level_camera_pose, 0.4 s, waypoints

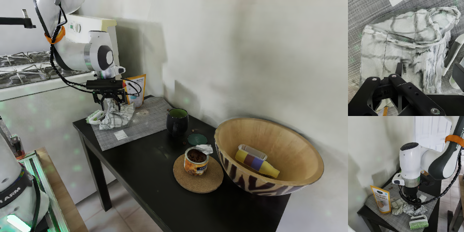R -287 430 737, 0 100 0, -99 0 -14, 72. Camera 503, 2 53 85, 100 -4 0
R428608434500600500401500486072

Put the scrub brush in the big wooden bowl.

R428608434500600500401499487028
